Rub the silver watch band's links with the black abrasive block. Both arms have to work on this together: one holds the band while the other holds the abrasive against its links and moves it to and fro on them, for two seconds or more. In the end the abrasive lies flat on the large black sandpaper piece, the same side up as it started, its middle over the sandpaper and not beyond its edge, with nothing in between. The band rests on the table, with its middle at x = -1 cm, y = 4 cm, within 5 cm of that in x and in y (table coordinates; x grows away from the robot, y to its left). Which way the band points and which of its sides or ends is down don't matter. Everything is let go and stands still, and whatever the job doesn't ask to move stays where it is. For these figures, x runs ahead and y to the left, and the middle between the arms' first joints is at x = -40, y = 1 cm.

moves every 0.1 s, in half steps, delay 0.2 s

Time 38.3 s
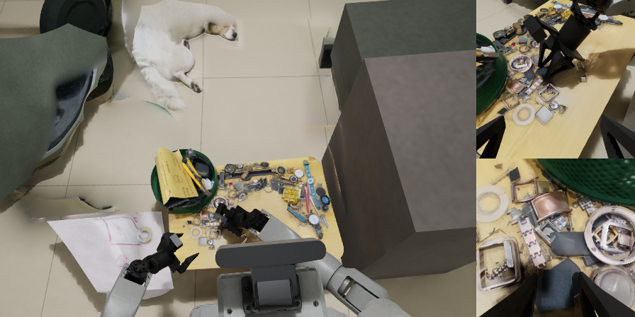C563 R476873374441576525539500592040e584807285 L449836341566552554563500423088e391780208

hold
R504482498503504505500
R506464499506510511500
R519438492508512514540
R528430480506510515540
R542426477505510513535
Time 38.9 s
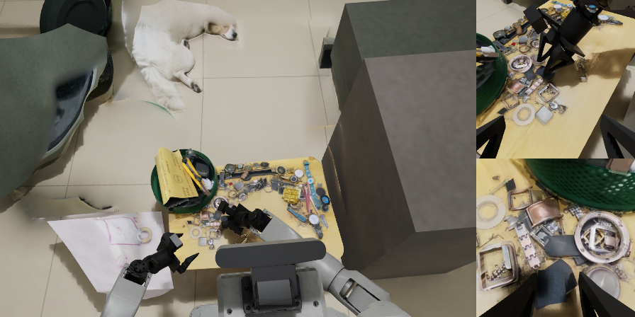C563 R478866375438572531544499590055e587807282 L449836341566552554563500423088e391780208

R555430479507512512516
R557434476507512512506
R557438471507512512500
R551446472507510512500
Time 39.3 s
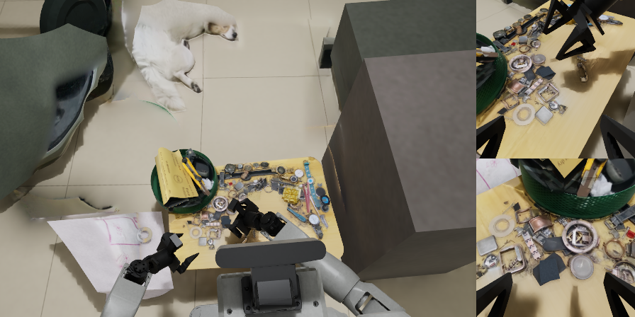C563 R487851372435564540551499586089e596806272 L449836341566552554563500423088e391780208

R543454474507510512500
R524478482502506508500
R508494489
R497500495
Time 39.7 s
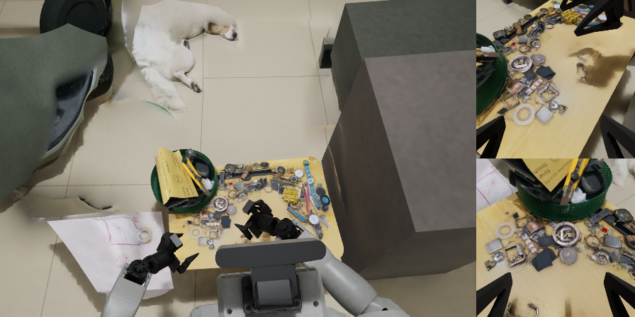C563 R496841369433558547558500582089e603804263 L449836341566552554563500423088e391780208

R497496499
R496496497
R497498499
hold
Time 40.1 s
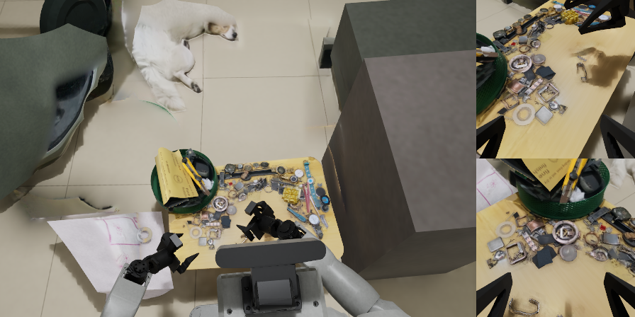C563 R496842368433558547557500582089e604804261 L449836341566552554563500423088e391780208

hold
hold
hold
hold
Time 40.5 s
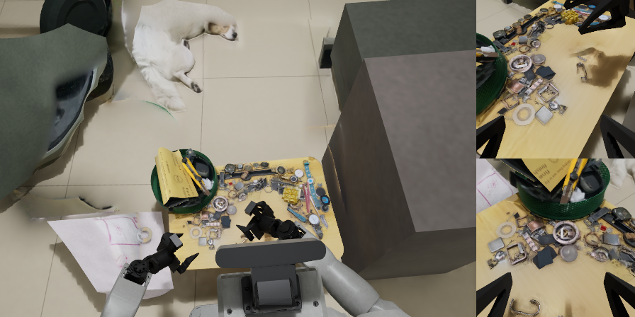C563 R496842368433558547557500582089e604804261 L449836341566552554563500423088e391780208

hold
hold
hold
hold
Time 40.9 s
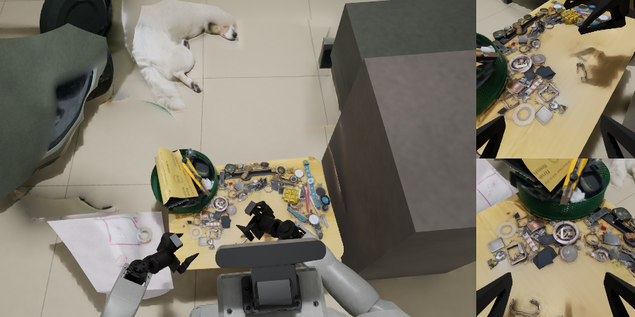C563 R496842368433558547557500582089e604804261 L449836341566552554563500423088e391780208

hold
hold
hold
hold
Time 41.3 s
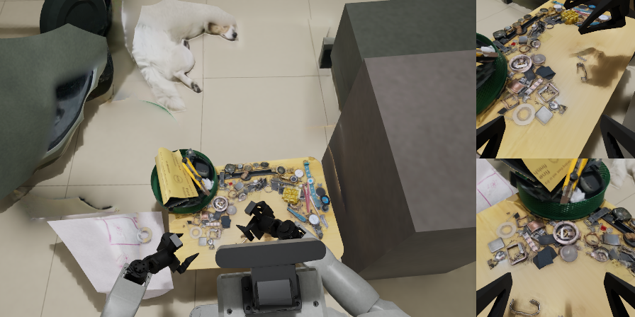C563 R496842368433558547557500582089e604804261 L449836341566552554563500423088e391780208

done
